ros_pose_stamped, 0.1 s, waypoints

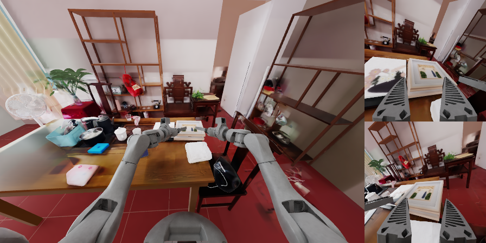R 698 -145 140, 81 38 -45, 26 -91 -31, 118. L 698 52 139, 81 -38 -45, -25 -92 31, 119. Base. Camera 45 25 632, 84 0 -54, 0 -100 0
right_pose: {position: {x: 0.6985, y: -0.1448, z: 0.1397}, orientation: {x: -0.850, y: -0.036, z: -0.485, w: 0.203}}
right_gripper: {position: 0.1184}
left_pose: {position: {x: 0.6978, y: 0.0521, z: 0.1390}, orientation: {x: 0.850, y: -0.032, z: 0.486, w: 0.203}}
left_gripper: {position: 0.1187}
base: {forward: 0.0000, left: 0.0000, turn_left: 0.000}

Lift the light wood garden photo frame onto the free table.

right_pose: {position: {x: 0.7001, y: -0.1442, z: 0.1366}, orientation: {x: -0.850, y: -0.033, z: -0.486, w: 0.202}}
left_pose: {position: {x: 0.6997, y: 0.0522, z: 0.1365}, orientation: {x: 0.850, y: -0.032, z: 0.485, w: 0.202}}
base: {forward: -0.0002, left: 0.0000, turn_left: 0.000}
